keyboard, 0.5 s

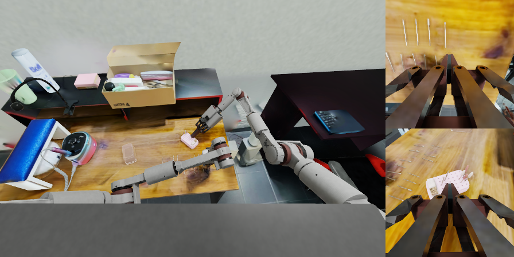R 10 731 470, -63 71 -31, -44 0 90, 0. L 83 756 309, -1 99 16, 99 -1 15, 0. Base. Head 0 55. Camera 774, 1 82 58, 100 -1 0

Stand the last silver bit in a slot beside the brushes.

L> a2 r15 s5 j1
